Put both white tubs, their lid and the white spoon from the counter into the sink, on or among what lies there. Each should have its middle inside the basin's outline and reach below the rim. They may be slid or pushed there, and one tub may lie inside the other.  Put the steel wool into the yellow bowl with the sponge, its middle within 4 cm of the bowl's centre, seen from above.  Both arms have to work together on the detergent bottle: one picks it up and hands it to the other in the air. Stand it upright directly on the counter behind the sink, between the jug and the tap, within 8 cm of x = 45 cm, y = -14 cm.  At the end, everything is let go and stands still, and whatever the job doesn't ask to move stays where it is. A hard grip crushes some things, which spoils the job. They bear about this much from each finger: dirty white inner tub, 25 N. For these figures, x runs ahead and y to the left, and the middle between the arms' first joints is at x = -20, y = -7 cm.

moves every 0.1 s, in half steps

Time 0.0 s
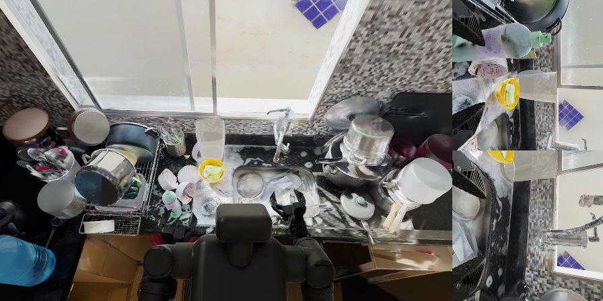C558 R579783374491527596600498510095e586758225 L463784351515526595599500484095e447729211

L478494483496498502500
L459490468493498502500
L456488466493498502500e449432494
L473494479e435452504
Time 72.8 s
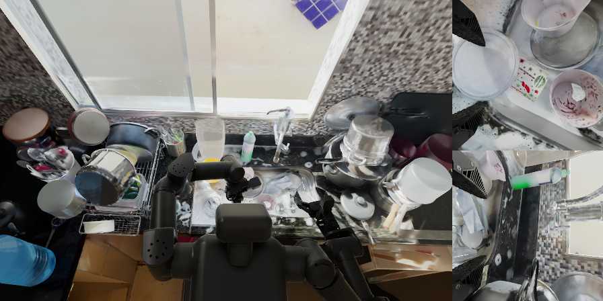C558 R608792378483534593598500518095e622744236 L524830367500600501538501407094e462724354

L561502519501490496500
L533482508504490487500
L507460498507492480500
L481448491510500480500
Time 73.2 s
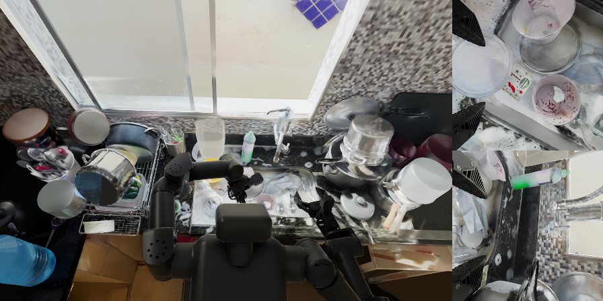C558 R608792378483534593598500518095e622744236 L529825369509599506543501410094e458724353

L478440486513508479500
L474438484516510479500e397500483
L474438484517512481500e401502476
L486466482508508488500
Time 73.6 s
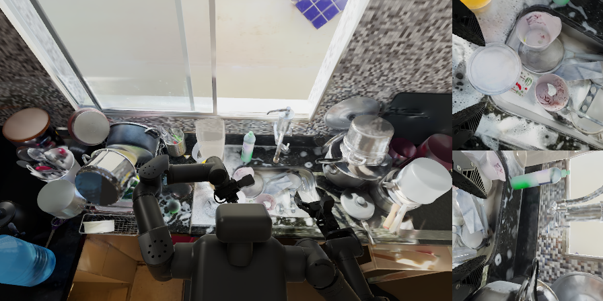C558 R608792378483534593598500518095e622744236 L524813367523596515538506408094e439723351

L497490489
hold
hold
hold
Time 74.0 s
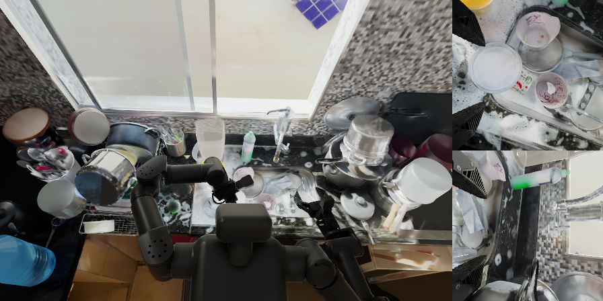C558 R608792378483534593598500518095e622744236 L524813366524596515537506407094e438722351

L476508500493508510460
L452516503490514523460
L443516513490516529460
L443516510489518528470
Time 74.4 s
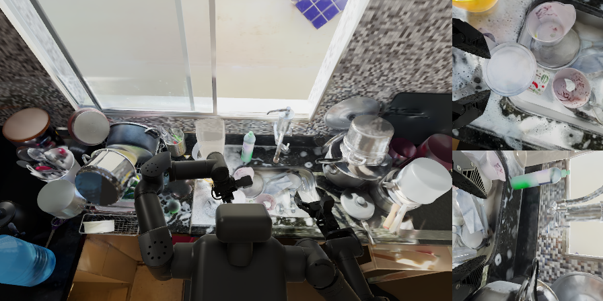C558 R608792378483534593598500518095e622744236 L515816366510599506526503404055e443719353

L444518512489516528485
L451520510491514525493e543464515
L465514506495510517500e535460512
L478518510499504510500
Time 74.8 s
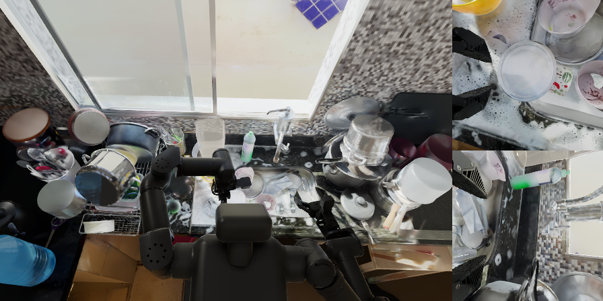C558 R608792378483534593598500518095e622744236 L506819367496600500518501402045e450714355

L492524509500502506500
L499526501
L500522497e517494502
L497518497497500503500e516490503
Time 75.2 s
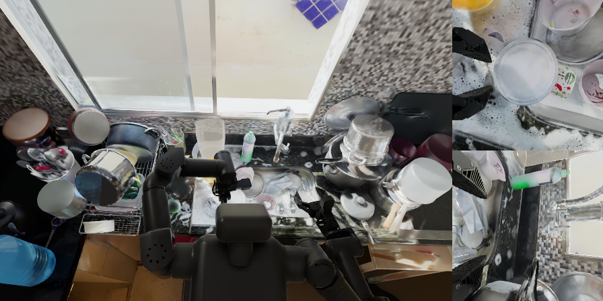C558 R608792378483534593598500518095e622744236 L506824367495600499517500401045e452714355

L493512505
L496510504
L499512501
L499514499
